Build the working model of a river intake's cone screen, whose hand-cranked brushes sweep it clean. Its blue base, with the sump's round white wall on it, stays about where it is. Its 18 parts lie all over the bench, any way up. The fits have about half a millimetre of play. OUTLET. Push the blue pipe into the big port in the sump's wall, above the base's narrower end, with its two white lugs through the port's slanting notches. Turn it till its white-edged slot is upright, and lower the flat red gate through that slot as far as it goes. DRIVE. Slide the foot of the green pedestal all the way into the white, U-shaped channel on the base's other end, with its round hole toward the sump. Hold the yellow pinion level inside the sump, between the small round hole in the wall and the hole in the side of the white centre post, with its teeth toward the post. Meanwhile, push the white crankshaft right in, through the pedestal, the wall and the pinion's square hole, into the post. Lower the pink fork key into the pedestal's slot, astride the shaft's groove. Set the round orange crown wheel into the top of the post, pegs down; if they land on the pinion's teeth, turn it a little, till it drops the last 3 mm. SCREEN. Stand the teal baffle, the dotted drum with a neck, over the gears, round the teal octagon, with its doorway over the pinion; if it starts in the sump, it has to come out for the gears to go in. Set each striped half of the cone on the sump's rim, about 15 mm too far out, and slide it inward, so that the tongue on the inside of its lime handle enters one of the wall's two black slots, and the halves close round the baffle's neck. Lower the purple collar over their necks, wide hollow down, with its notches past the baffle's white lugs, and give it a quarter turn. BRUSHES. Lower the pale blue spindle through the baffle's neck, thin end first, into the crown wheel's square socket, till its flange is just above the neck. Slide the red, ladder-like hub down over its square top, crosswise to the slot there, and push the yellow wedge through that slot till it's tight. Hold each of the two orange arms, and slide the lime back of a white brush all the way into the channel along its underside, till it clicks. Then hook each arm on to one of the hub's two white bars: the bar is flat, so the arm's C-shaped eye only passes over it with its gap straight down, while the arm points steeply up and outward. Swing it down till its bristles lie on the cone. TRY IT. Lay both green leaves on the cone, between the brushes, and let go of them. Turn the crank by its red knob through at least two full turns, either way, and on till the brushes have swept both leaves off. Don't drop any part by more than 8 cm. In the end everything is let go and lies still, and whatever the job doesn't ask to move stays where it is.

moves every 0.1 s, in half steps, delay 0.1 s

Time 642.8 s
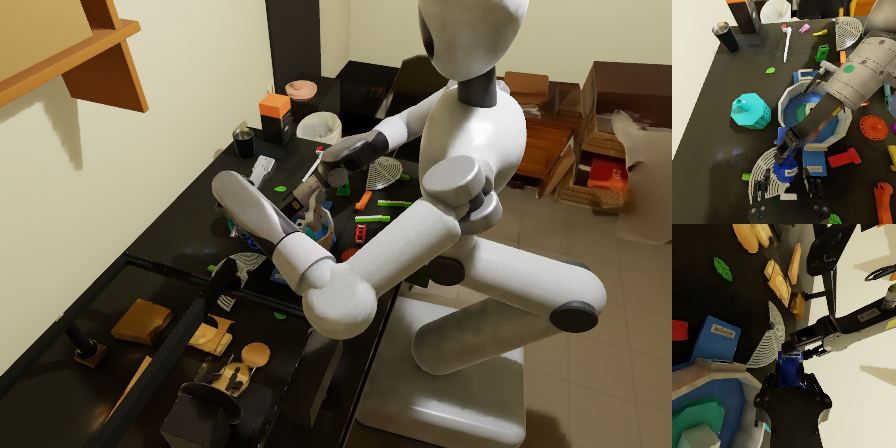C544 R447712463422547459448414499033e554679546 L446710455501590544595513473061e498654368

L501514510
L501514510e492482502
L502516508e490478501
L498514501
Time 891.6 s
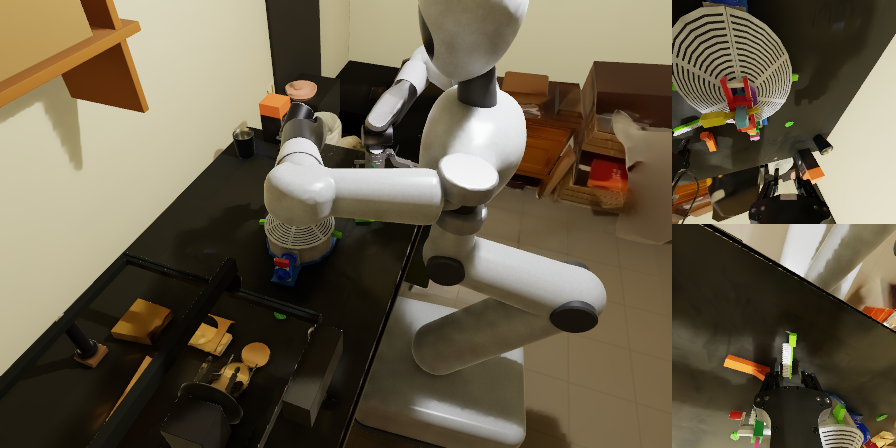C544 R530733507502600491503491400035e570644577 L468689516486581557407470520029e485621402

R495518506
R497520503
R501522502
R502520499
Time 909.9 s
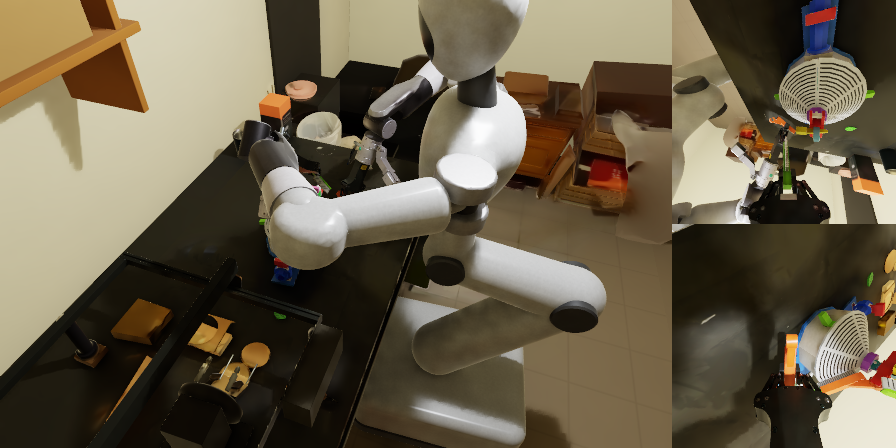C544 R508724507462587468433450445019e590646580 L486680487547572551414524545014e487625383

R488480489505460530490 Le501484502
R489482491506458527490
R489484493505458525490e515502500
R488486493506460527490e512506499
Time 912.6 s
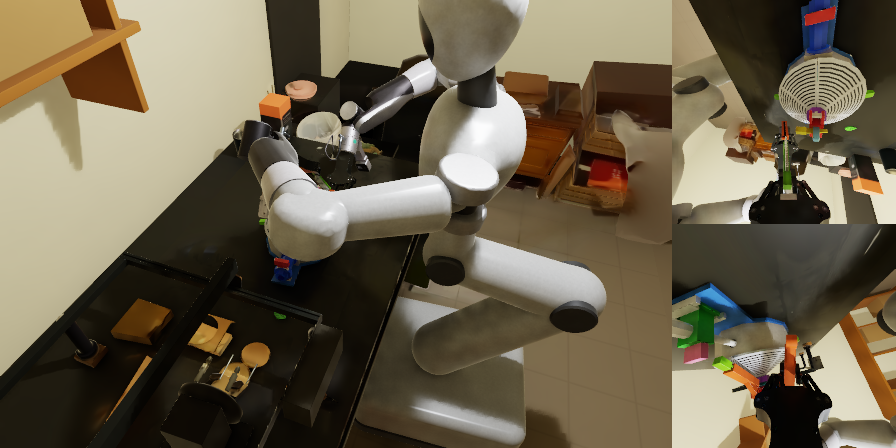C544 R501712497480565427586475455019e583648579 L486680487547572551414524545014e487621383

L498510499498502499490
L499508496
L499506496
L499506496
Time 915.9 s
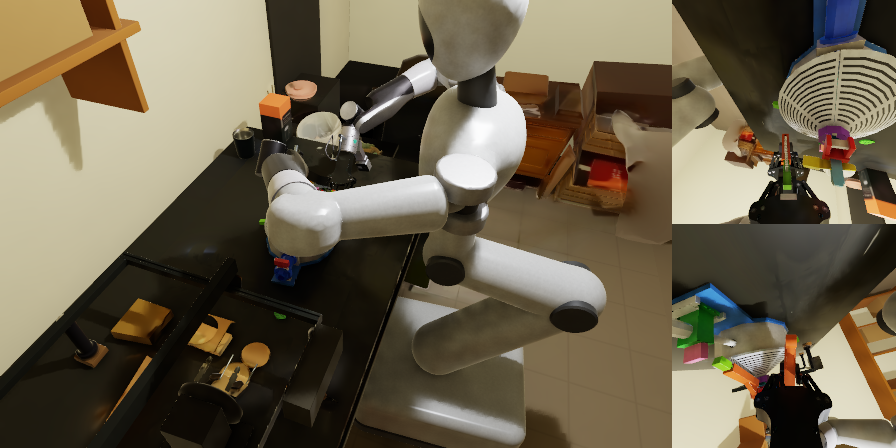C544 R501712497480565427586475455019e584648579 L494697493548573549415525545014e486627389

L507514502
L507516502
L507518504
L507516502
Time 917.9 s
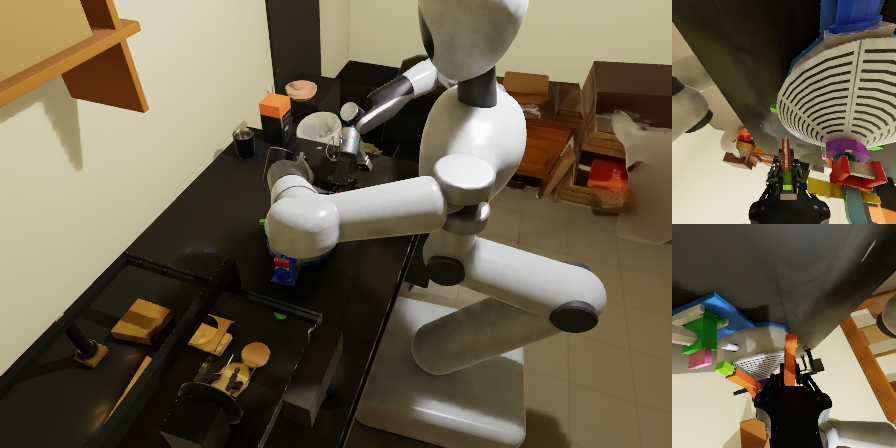C544 R502714498480566428585475454019e584648579 L497704495548573550414525545013e486630391

R495486491 L508514500
R495486491 L508514498
R495486491 L500500500500500500490
R495486491
R495486491
R495486491
R495486491
R498488492 L502502499500500500514
R498492494 L502502499500500500513
R499494496498500501490 L502504499500500500510
R501498496 L500504500
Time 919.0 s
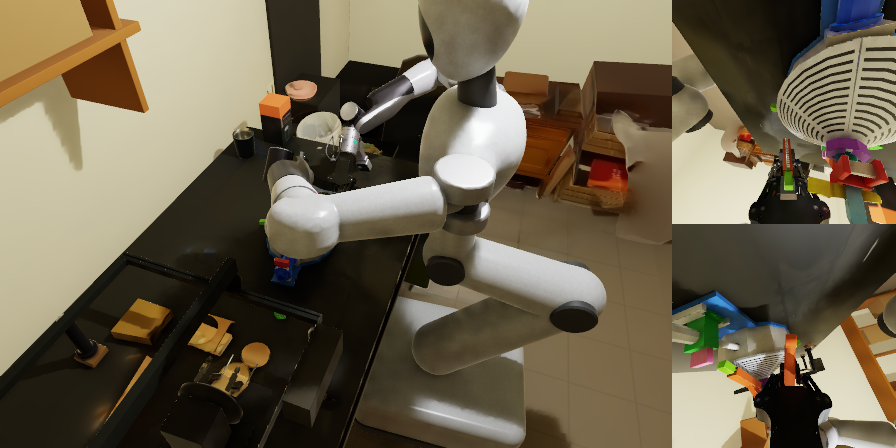C544 R502714498480566428585475454019e584648579 L497703495548572550414525545022e486630391

R503498497 L500504500
R503500497500498500490 L500504500
L500504500
R503500497 L498504501
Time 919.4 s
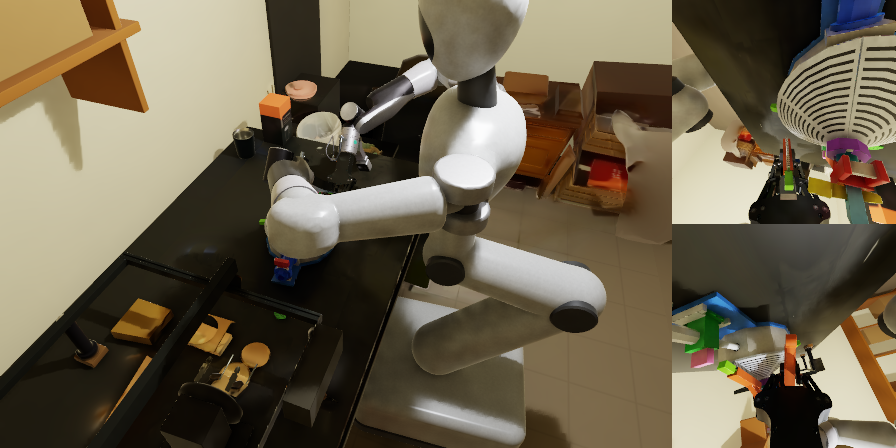C544 R502714498480566428585476454019e584648579 L497703495548572550414525545023e486630391

R503500497 L498504499
R503500497 L499504498
R503500497
R503500497
hold
R499504504
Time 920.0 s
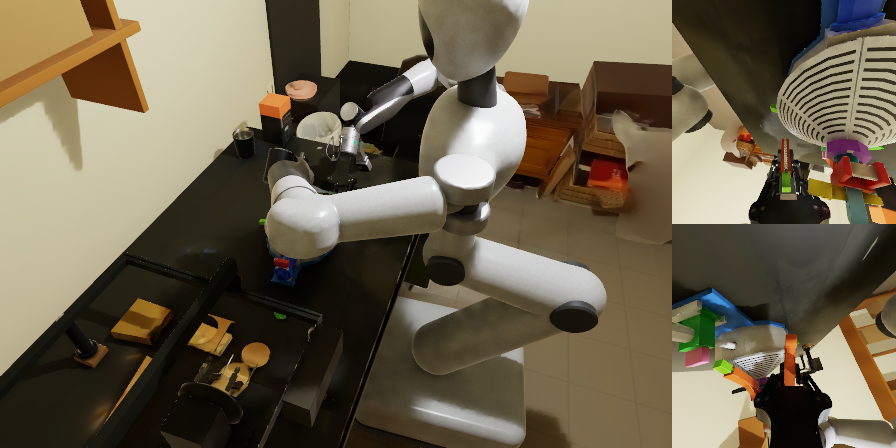C544 R502714497481566427586476455019e584648579 L497704495548572550414525545025e486631391

R499504504
R499502504
R499502504
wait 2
L494490493
L488480487
L481474485
L480472483
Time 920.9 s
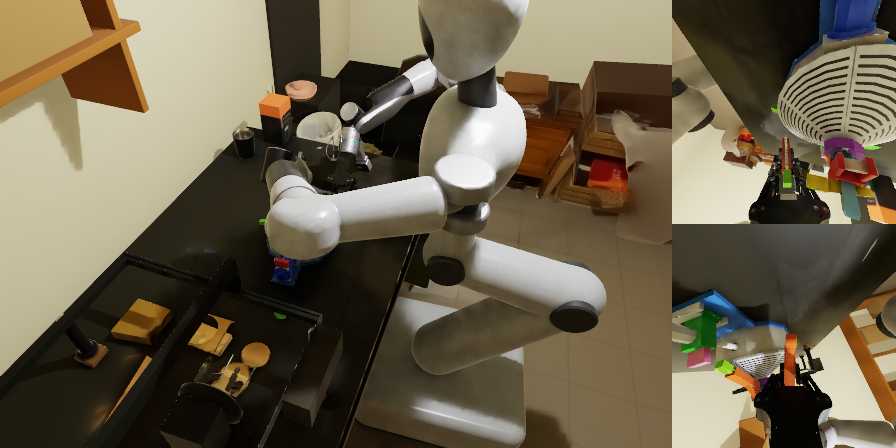C544 R502714498480566427586475455019e584648579 L496702494548572550414526545025e486629389

L472464477
L465454473500498500500
L440440466502488499500
L424430462504480499500
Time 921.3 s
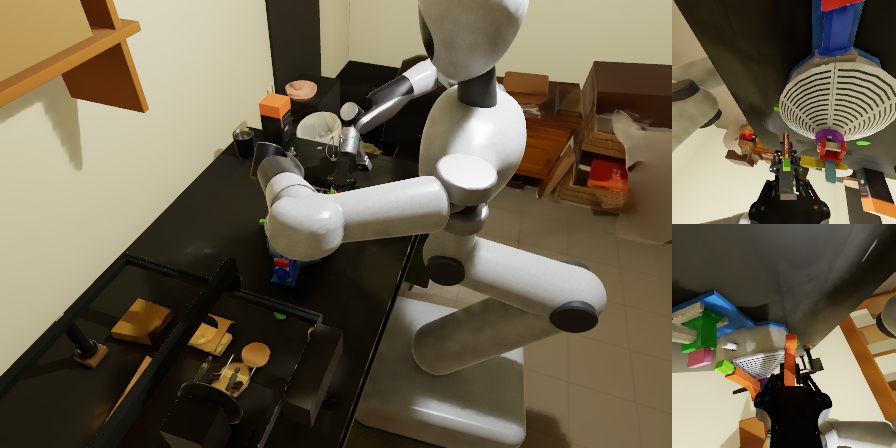C544 R502714498480566427586475455019e584648579 L490694488548572550414526544025e487625385

R495484491502500501490 L411424460507470496500
R493466483505498503490 L405424461508466493500
R484438467508494506490 L398430457508464493500
R478422461511492507490 L396432458508464493500
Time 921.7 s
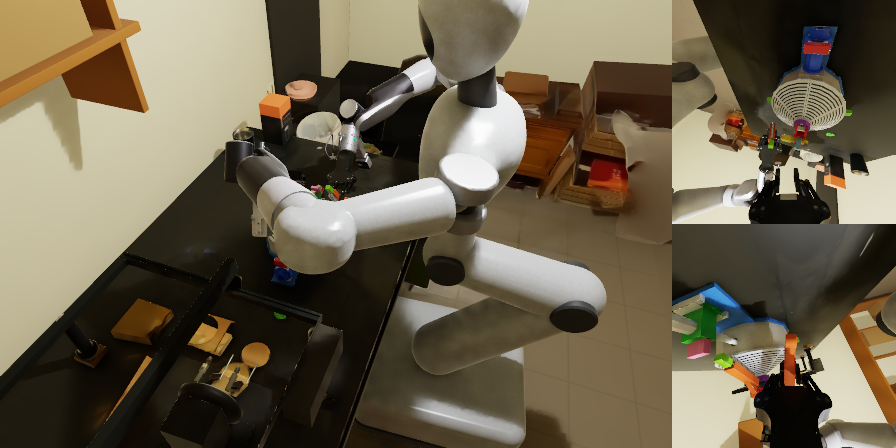C544 R501710496481569430586477454019e582648579 L472680480538568562408528526025e490622375

R463406446511486509490 L396436458508464493500
R453404439514484511490 L396438458511462495500e511504474
R440406432514480511490 L395440456510462493500e510506478
R434410434513478509490 L395444454510462491500
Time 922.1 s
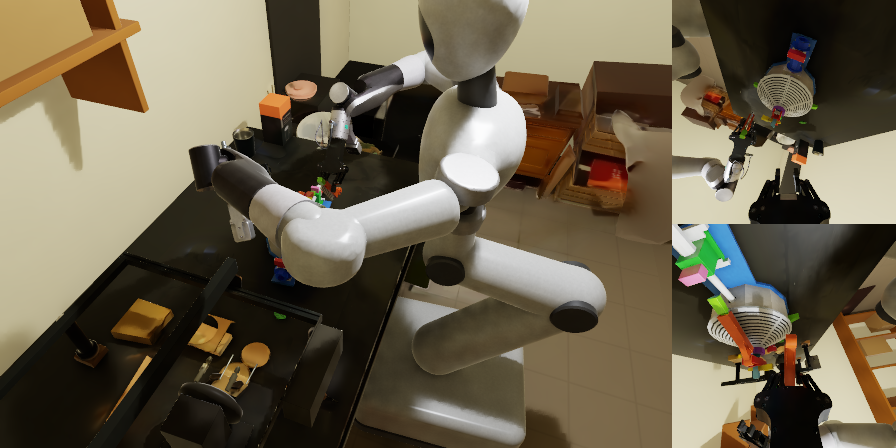C544 R494694487484575435590485460019e568645575 L450668471523563574405532503025e492621369

R428420432509480510490 L395446456510462493500
R425430430505482511490 L391446455509462495500
R430454439498488513490 L391450455508462493500
R435470448492494515490e454478466 L392452459510462493500
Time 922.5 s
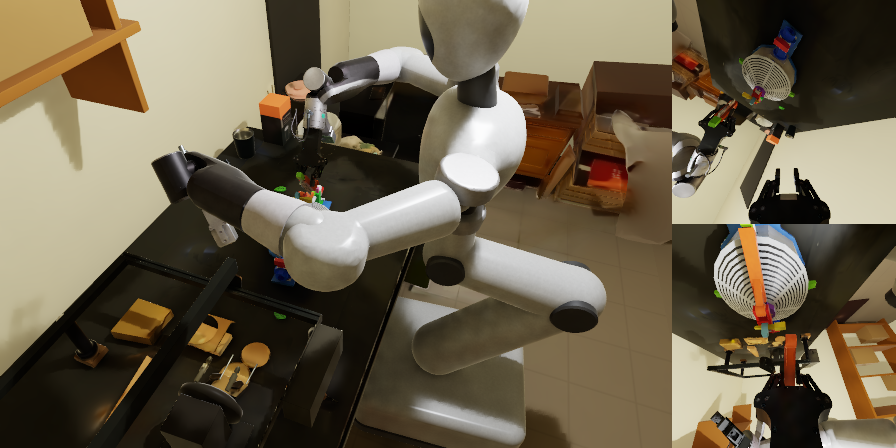C544 R481680476488577438595491470019e549639567 L431659462507558581409537482025e493621368

R449498461489498512490e472494477 L406464463508466493500
R457512469491498511490 L419472468507470496500
R475540478493498506490 L444480479505480496500
R488556487 L461486487505486496500
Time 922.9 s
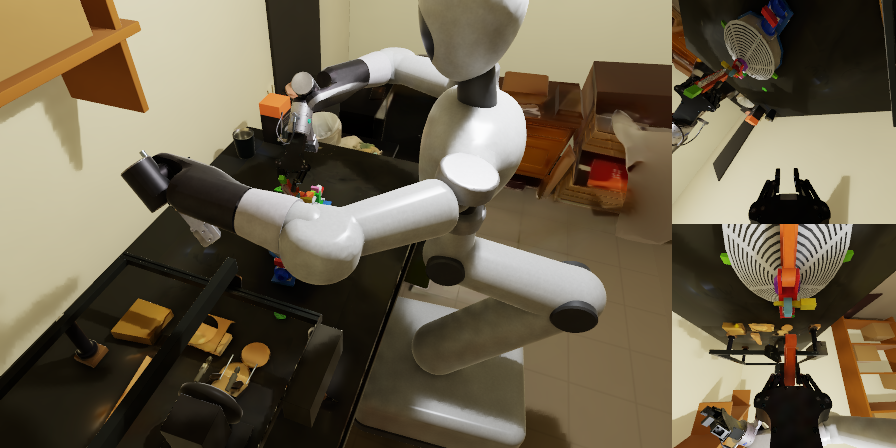C544 R469679467481571432596499473019e543638561 L409652453487553584419542460025e492620371

R498552492 L483492499504494499500
R503540495 L497496503
R503522495 L501496504
R501508498e501494502 L501496504
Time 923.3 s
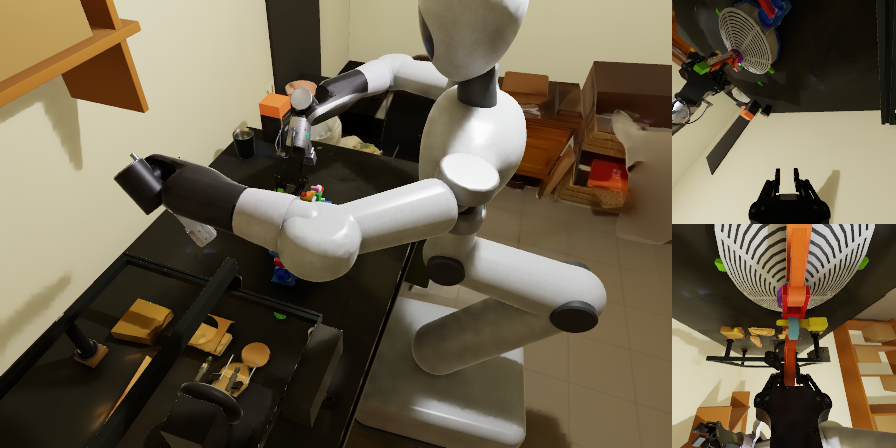C544 R468687466481571432596500473019e542642560 L406651452483552584421543457025e491620373

Re501490504 L501496504
L501496504
L501496504
hold
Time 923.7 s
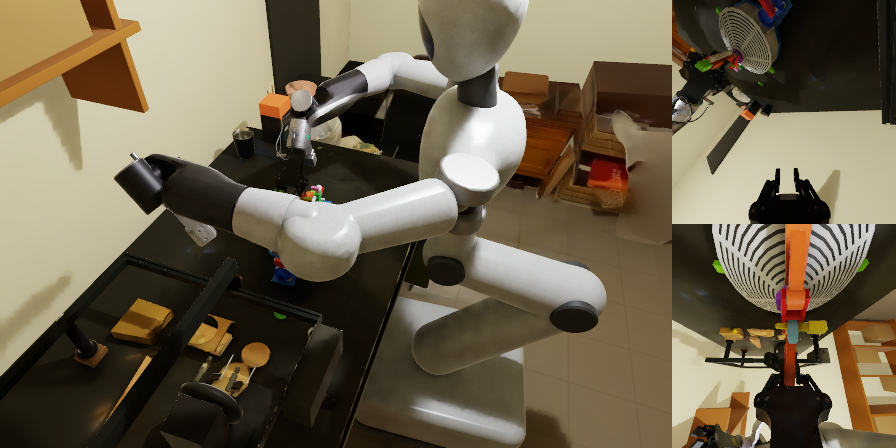C544 R468688466482571432596499474019e542641560 L406651452483552584421543457025e491620373

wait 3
R502502501
R502504501
R502506501
R504508499
R504510499
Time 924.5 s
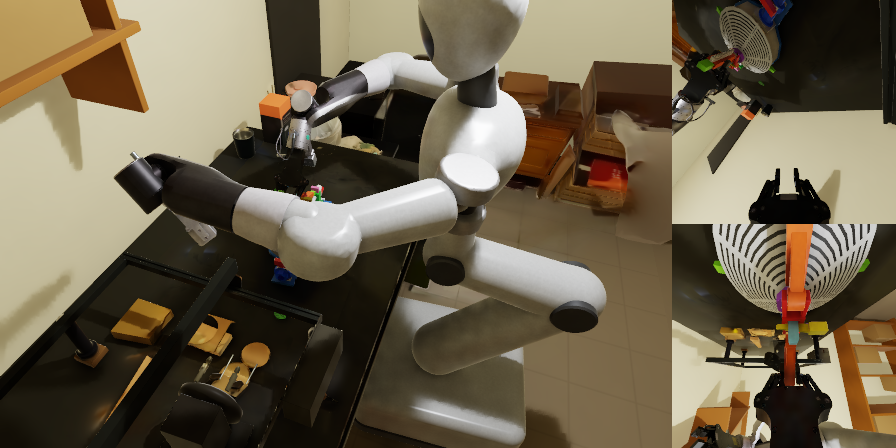C544 R468689466481570431596499473019e542642560 L406650452484552584421544458025e491620373

R504510499e498488501
R502508499e498486501
R501506502
R500506500
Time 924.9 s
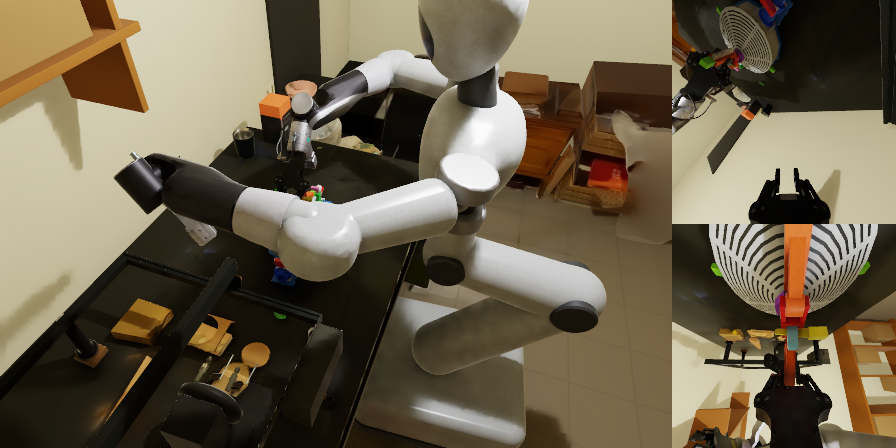C544 R468690466482570431596499473019e542641561 L406650452484552584421544458025e491620373

R500508500
R502508499
R502508499
R502508499
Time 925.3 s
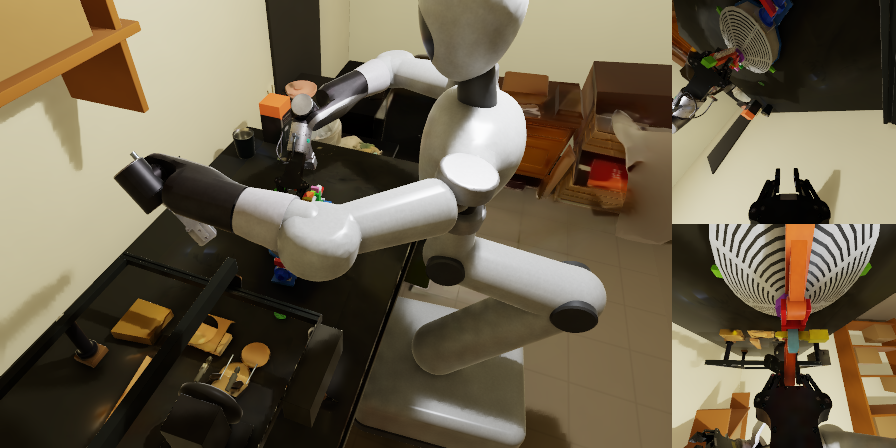C544 R468691466481570431596499473019e542641561 L406650452484552584421544458025e491620373

R502510499
R502510499
R500510500
R500508500
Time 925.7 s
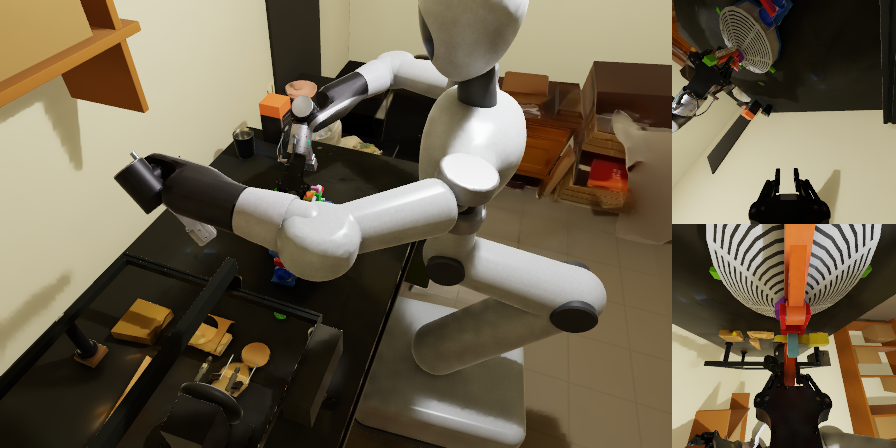C544 R468693466481570431596499473019e542641561 L406650452484552584421544458025e491620373

R502508499
R502508499e498492499
R502510499e498492499
R500508500
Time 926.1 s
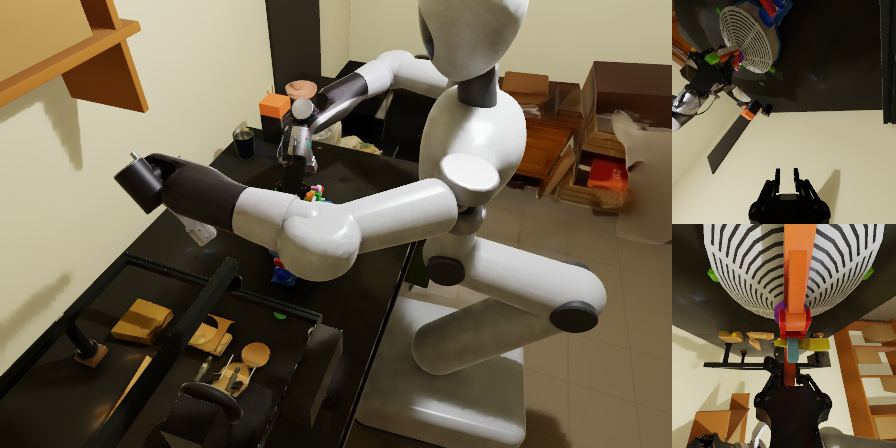C544 R469694466482570431596499473019e542641561 L406650452484552584421544458025e491620373

R501508502
R502508501
R502508501
R502508501
R502508501
R502508501
R502508501
R502506501
R502506501
R501510496517500495490
R497516490533502490490
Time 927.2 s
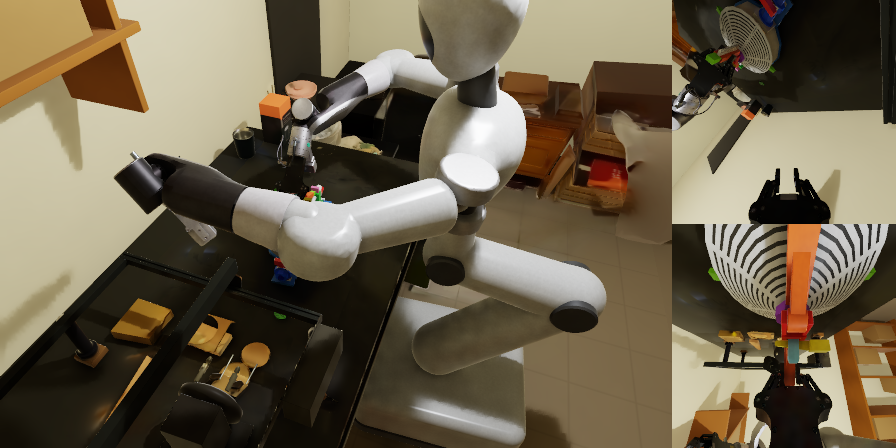C544 R468694465482572433596500473019e541640560 L406650452484552584421544458025e491620373

R497512488529500493490
R497512490527500494490
R499514490533500490490
R499516490535498490490
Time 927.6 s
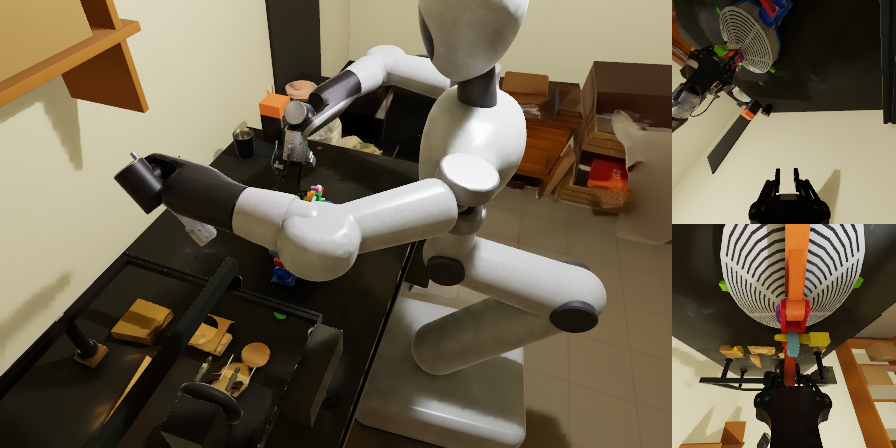C544 R467697464486585450596499472019e534634551 L406650452484552584421544458025e491620373

R500518492535498492490
R500518492533498492490e466444427
R500518492531498493490e468444422
R499516496520498496490
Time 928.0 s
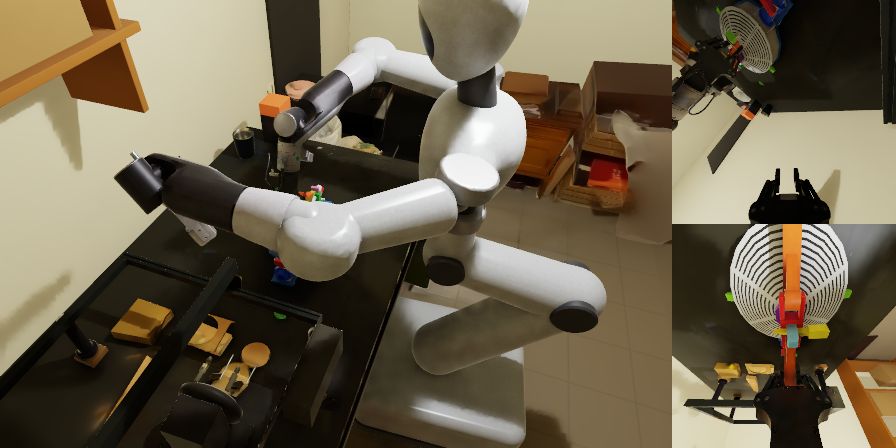C544 R467701462492595471596499472019e526626539 L406650452484552584421544458025e491620373

R501516496506498498490
R501520496
R501522498
R502522499
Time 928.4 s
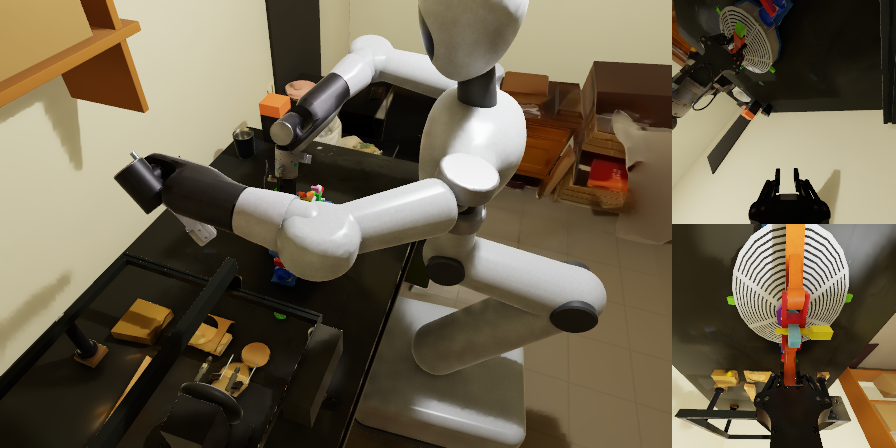C544 R467704462494597476596500472019e524623533 L406650452484552584421544458025e491620373

R502522499
R504522501e499498496
R505522503e499496496
R504520505
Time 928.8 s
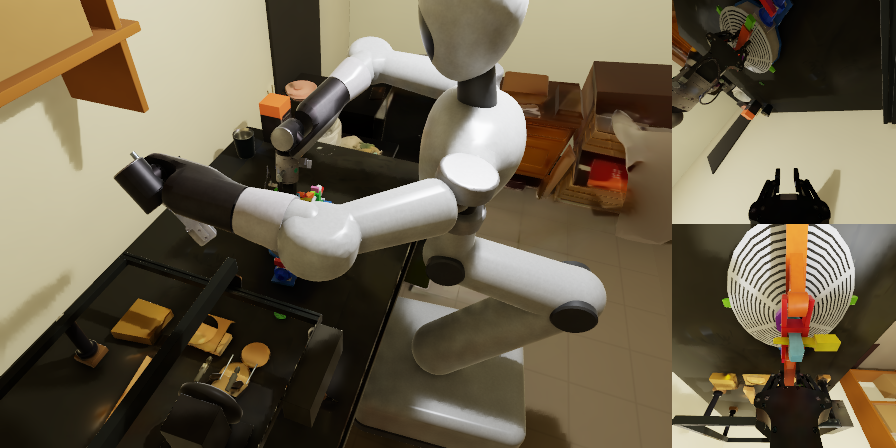C544 R467708462494597476596499472019e524625533 L406650452484552584421544458025e491620373

R506520505
R506522507
R507522508
R507522510
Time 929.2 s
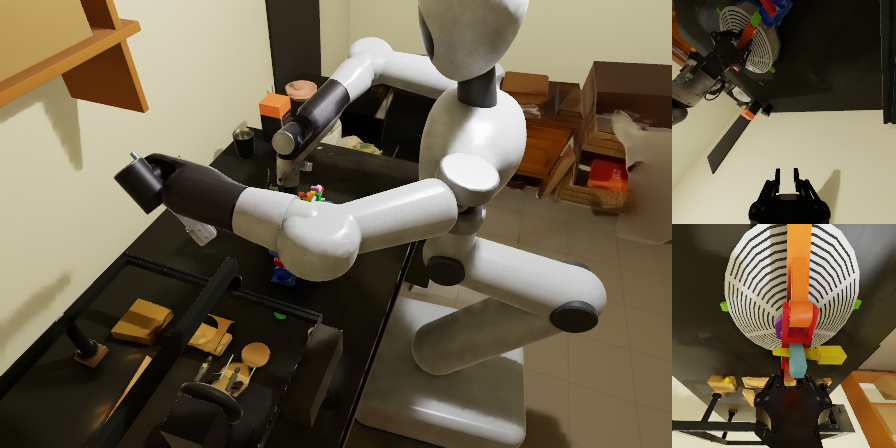C544 R467711463493597476596500472019e524625533 L406650452484552584421544458025e491620373

R508520512
R507514508
R504508505
R503506503
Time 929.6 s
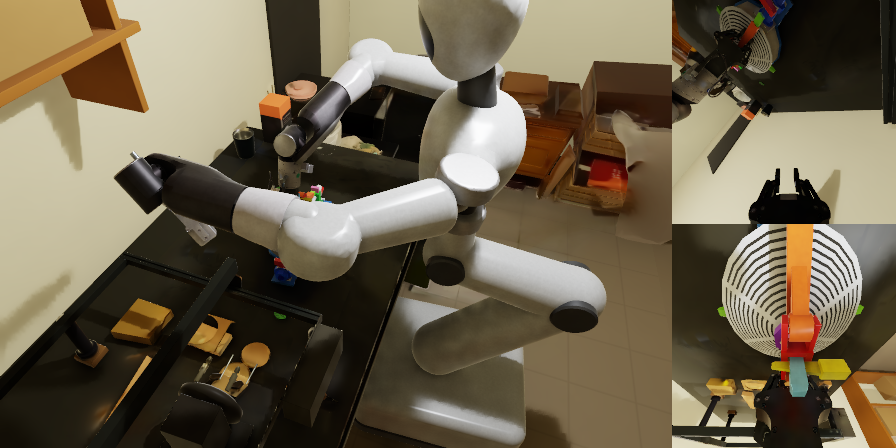C544 R468713464493597476596500473019e524627534 L406650452484552584421544458025e491620373

R503504503
R503504503
R502504501
R502504501
R502504501
R502502499500500500514
R499500498500500500512
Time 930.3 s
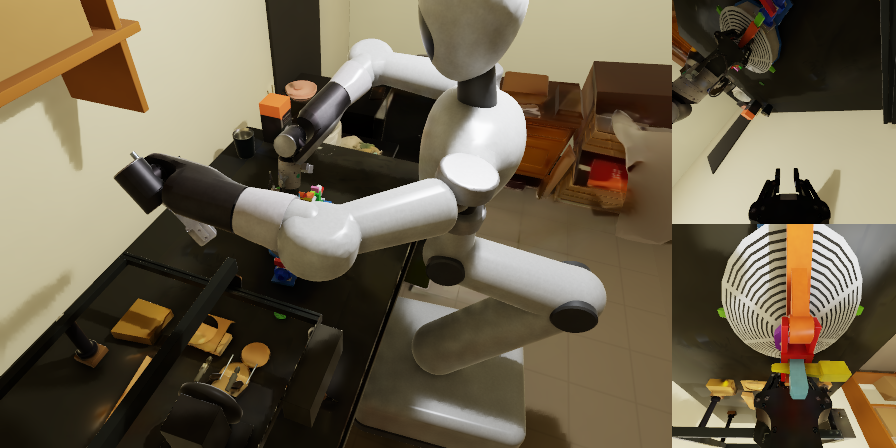C544 R468714464493597476596500473019e524627534 L406650452484552584421544458025e491620373

R499498498500500500510
R499496498
R499496498
R499496496
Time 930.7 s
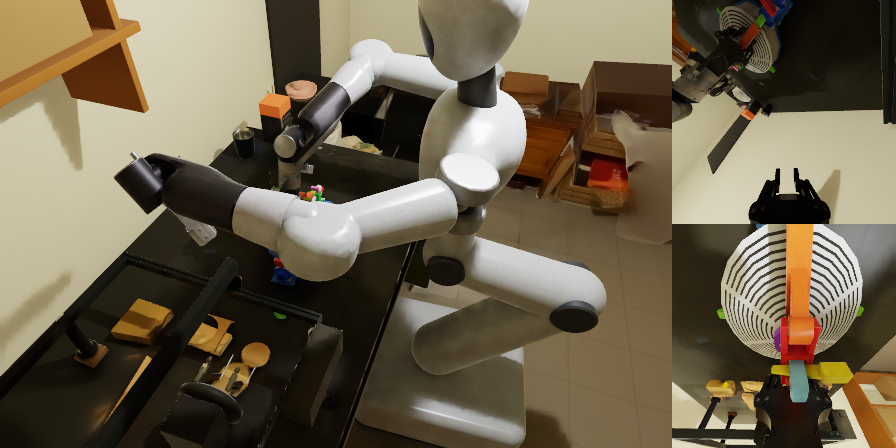C544 R468714465494597476596500472030e524627534 L406650452484552584421544458025e491620373

R499496496
R499496498
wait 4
R501482504500500500508
R503464510500500500508
R501438518499502502505
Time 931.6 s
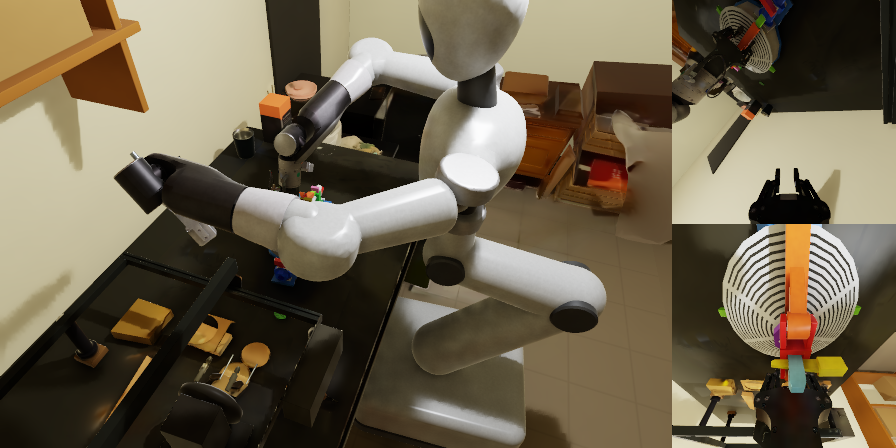C544 R468713465494597476596500473032e524626534 L406650452484552584421544458025e491620373

R501424525
R490418545499510511500
R482418560497520518500
R481432568495524518500e544464564
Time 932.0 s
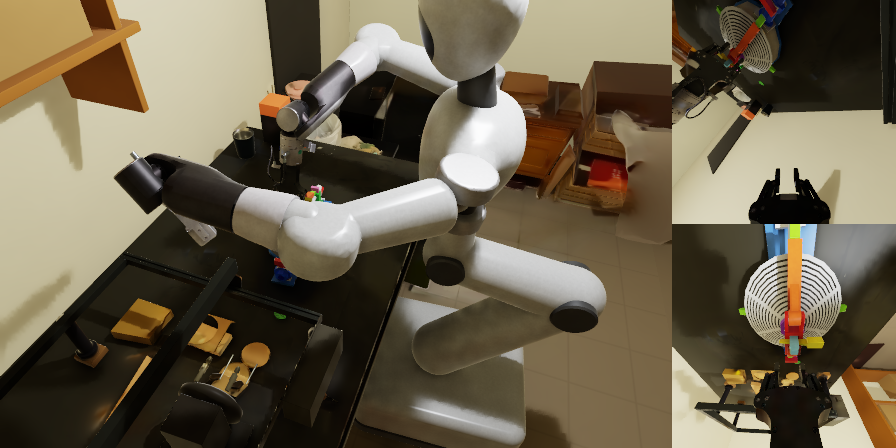C544 R467697472488596476594504467037e529618542 L406650452484552584421544458025e491620373

R478446573497526518500e546468557
R478472582500528513500
R484490580498528507500
R488518587497532497500
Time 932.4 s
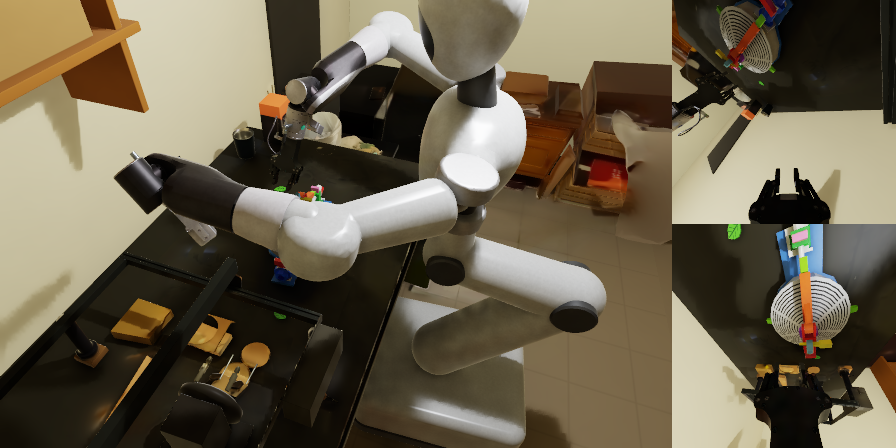C544 R463688487473594478586513450037e537614554 L406650452484552584421544458025e491620373

R491538595497538490500e525506528
R490558599496540487500e516504520
R489564603498538486500
R491572603497540484500
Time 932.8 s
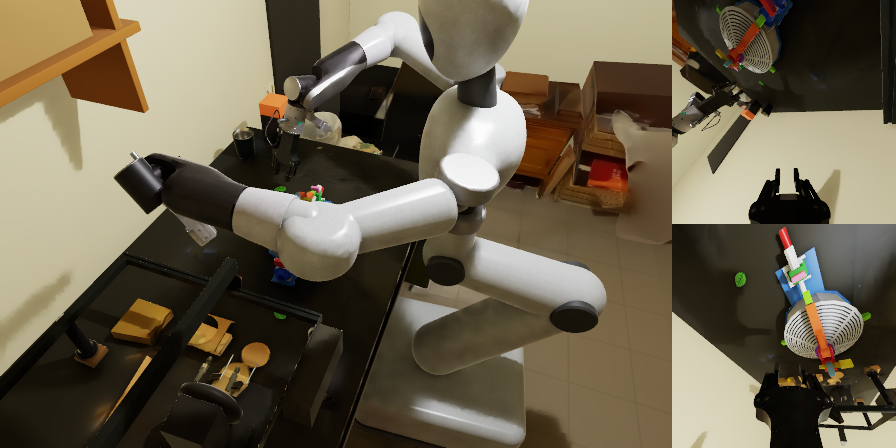C544 R461695505474595483570507429037e541617559 L406650452484552584421544458025e491620373

R494578598497540484500
R492580594499540488500e501524504
R492582594498542492500e501522502
R489580595501542498500
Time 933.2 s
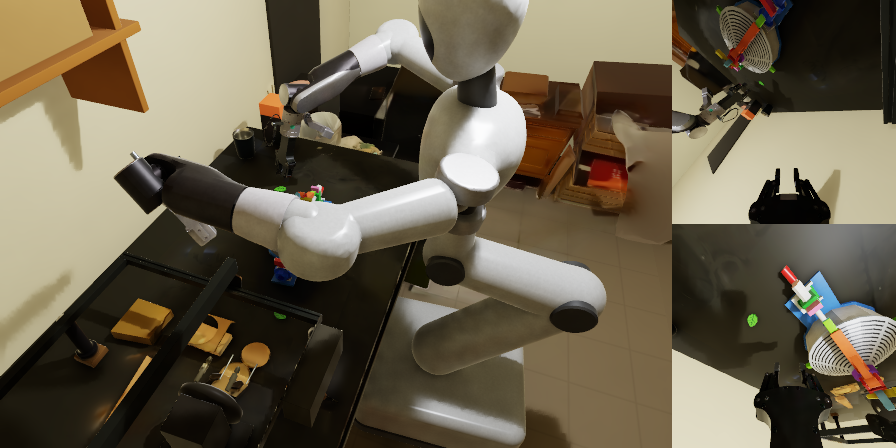C544 R459710524478597487548499412037e542624561 L406650452484552584421544458025e491620373

R489584591502542499500
R491576574500536500500
R493564562498530501500
R495544545499522502500
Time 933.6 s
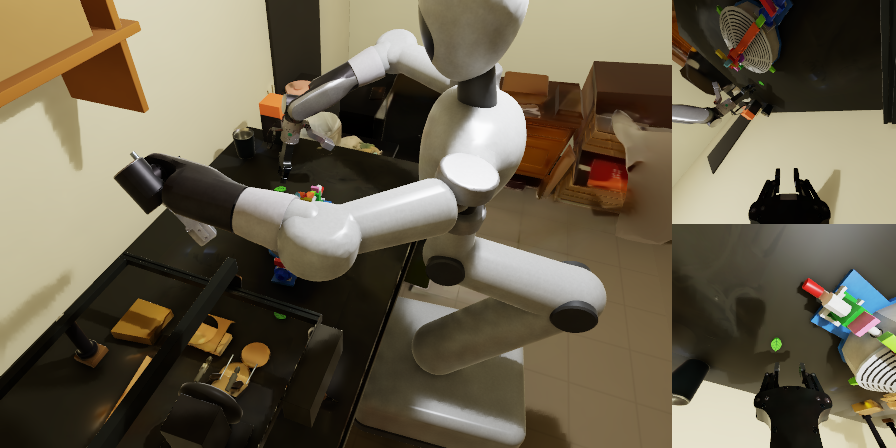C544 R456725541475597494522500402037e543631562 L406650452484552584421544458025e491620373

R497532532500514500500e496508495
R498516515500508500500e494498493
R498506509
R499500502
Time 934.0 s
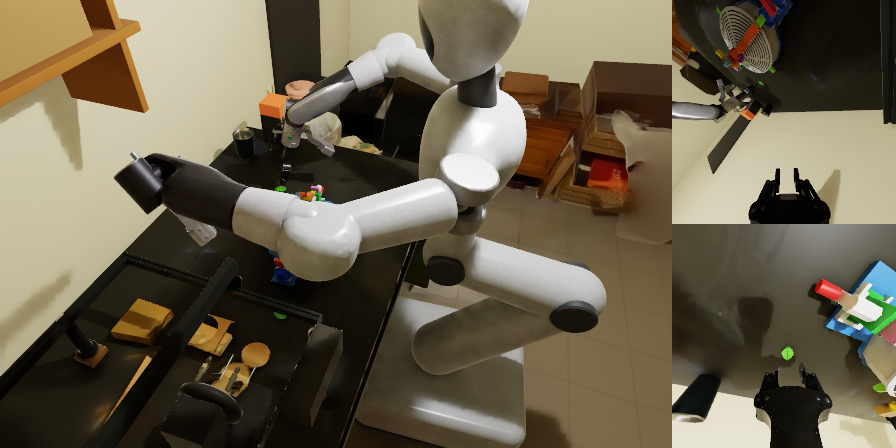C544 R455730546474597496513499401037e542634562 L406650452484552584421544458025e491620373

hold
hold
R498510501
R496516499
R498522499
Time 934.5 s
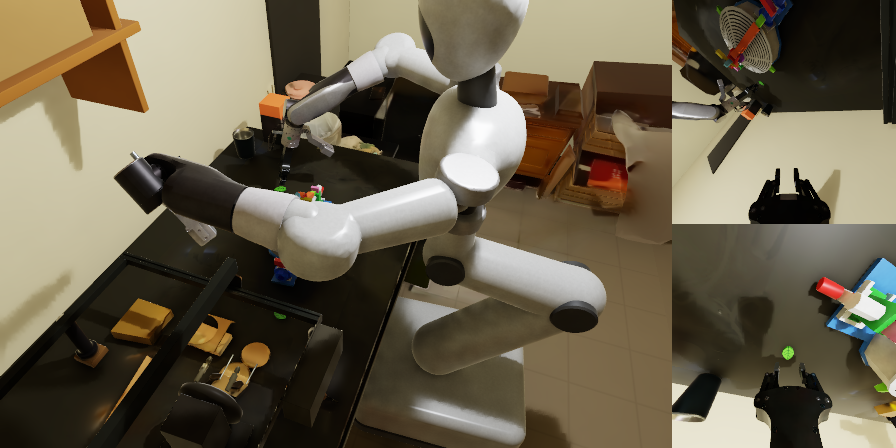C544 R455731546474596496513500401037e542634561 L406650452484552584421544458025e491620373

R496522501501502498500
R496522501
R498520499
R498522499
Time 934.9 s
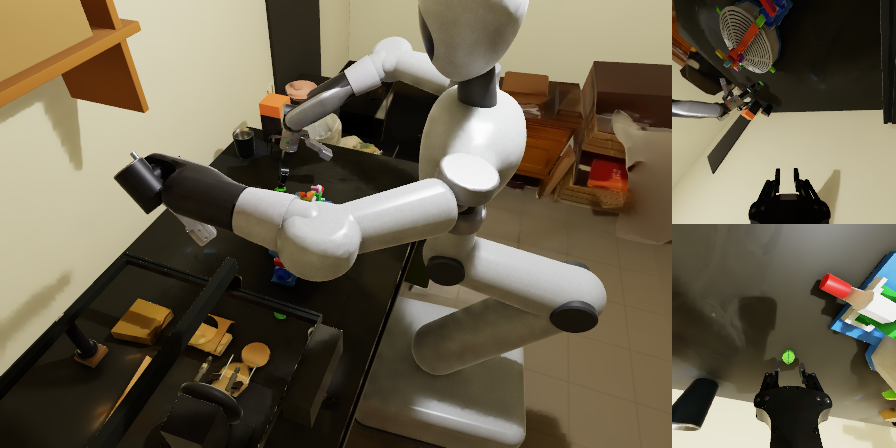C544 R454735546475597497512500401037e540636559 L406650452484552584421544458025e491620373

R496522501
R496522501
R496520501
R498522501
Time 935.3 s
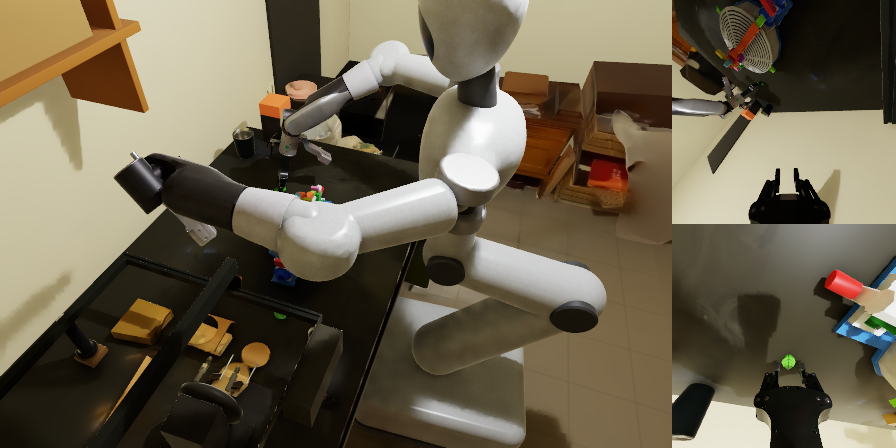C544 R453738546475597497512500401037e538638557 L406650452484552584421544458025e491620373

R498522501
R500514500e491500490
R500506500e494494493
R502506501
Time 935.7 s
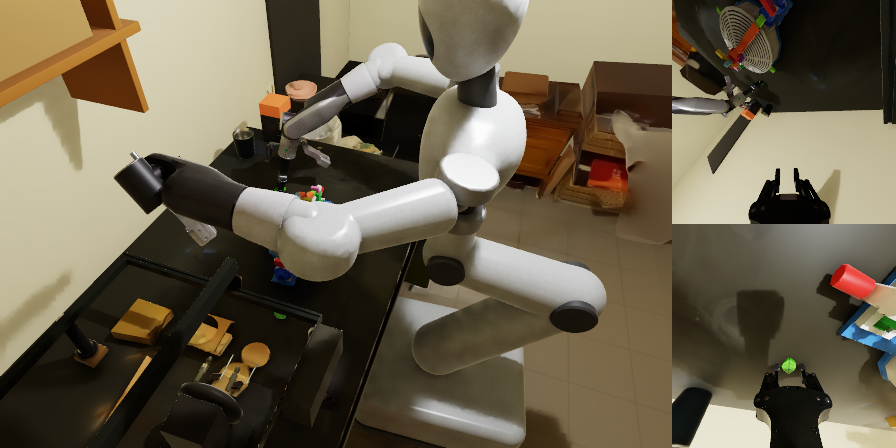C544 R452741546475597497512500401037e537639555 L406650452484552584421544458025e491620373

R502506501
R504506501
R504506501
R504506501
R504506501
R504506501499500498463
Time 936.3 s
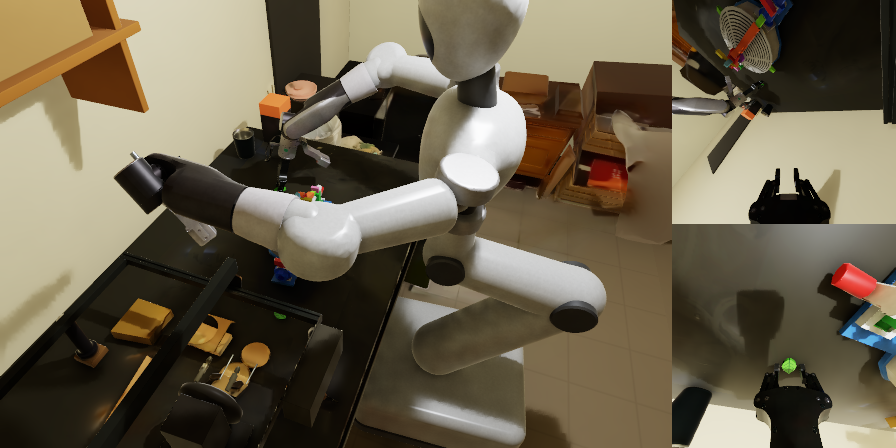C544 R452741546475597497512500401037e537639555 L406650452484552584421544458025e491620373

R504506501499500498463
R504504499500500500476
R504504499500500500477
R502504499499500498477
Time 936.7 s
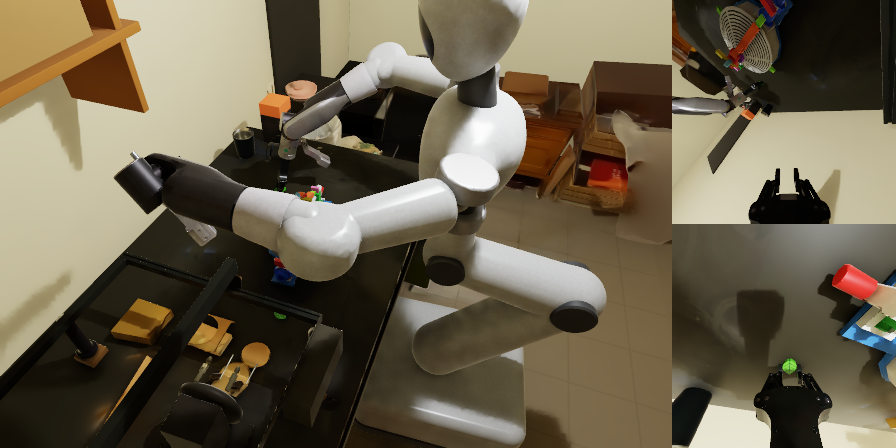C544 R452741546475597497512500401024e537639555 L406650452484552584421544458025e491620373

R502504499
R504504499
R504504499
R504504499
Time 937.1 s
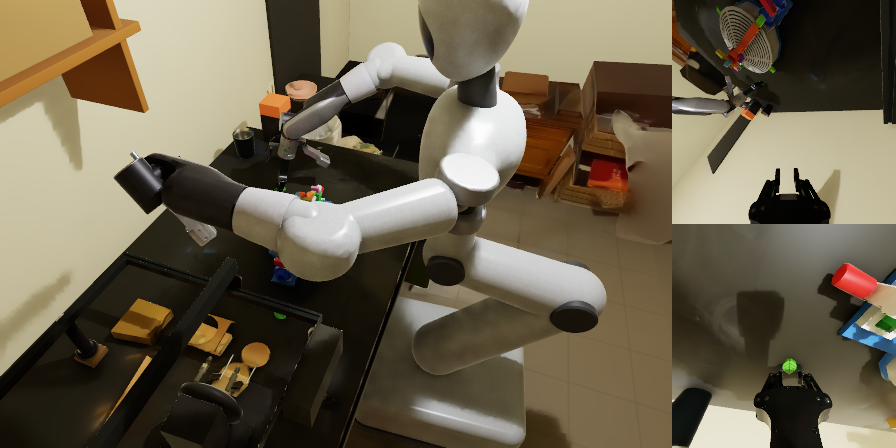C544 R452741546475597497512500401024e537638555 L406650452484552584421544458025e491620373

R504504501
R504504501
R504504499
R504504499
R504486499
R504468501
R498438501
R496418499
R494420481494494500490
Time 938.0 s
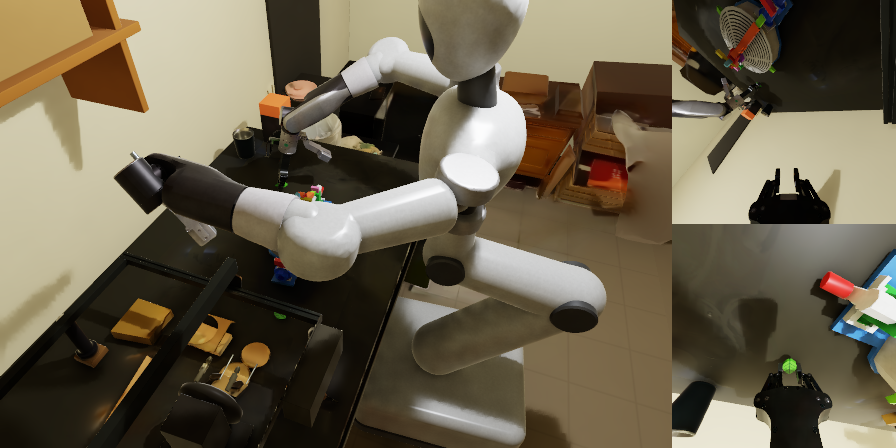C544 R453734546477597497512500401024e538635557 L406650452484552584421544458025e491620373

R499432467487488500490
R501446448482482497490
R506454436479480494490
R506456429479478494490
